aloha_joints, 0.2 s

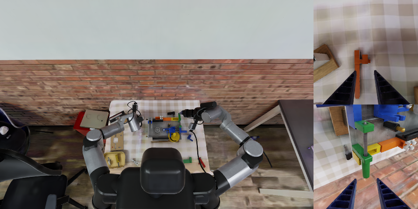R joints -69 -79 62 -97 -106 48 122, 474 -190 235, 26 48 -84, -2 87 49, 38. L joints -70 46 -76 -85 46 60 21, 516 156 74, 50 3 -87, 0 -100 -3, 33. Camera 25 -4 1296, 45 0 -89, -1 -100 0
[-1.220, 0.805, -1.331, -1.481, 0.804, 1.056, 0.358, 0.32, -1.198, -1.383, 1.089, -1.693, -1.858, 0.830, 2.133, 0.36]

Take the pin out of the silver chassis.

[-1.220, 0.805, -1.331, -1.481, 0.804, 1.056, 0.358, 0.31, -1.194, -1.373, 1.093, -1.689, -1.851, 0.821, 2.138, 0.37]
